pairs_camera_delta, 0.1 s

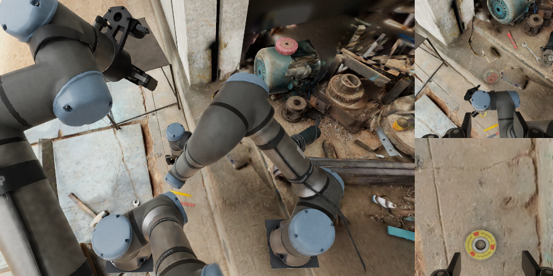R -125 130 1259, 1 51 86, 98 -16 8, 69. L -157 -143 633, 28 9 96, 83 47 -29, 51. Camera 1051, 0 -51 -86

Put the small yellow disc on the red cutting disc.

R: position x=-9 y=+40 z=+26 rotation rx=+0.0 ry=-0.3 rz=-0.6 grip=+1 | L: position x=+0 y=+0 z=+0 grip=-1
